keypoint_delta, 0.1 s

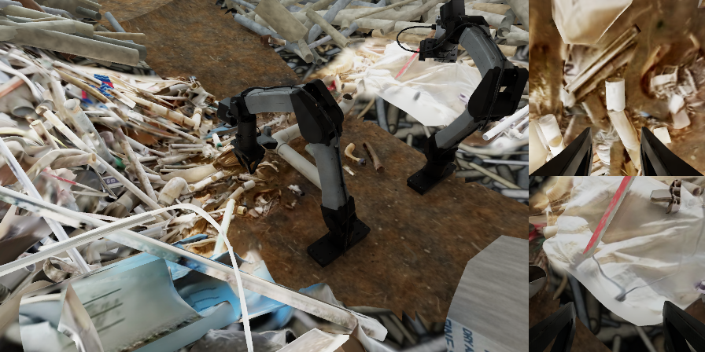R 585 552 1181, 9 71 70, 99 0 -13, 71. L -51 764 848, -1 100 0, 61 0 -79, 40. Camera 859, 0 69 72, 100 0 0

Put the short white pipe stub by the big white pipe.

R500500500496500501504500499 L499503500503500497497500504
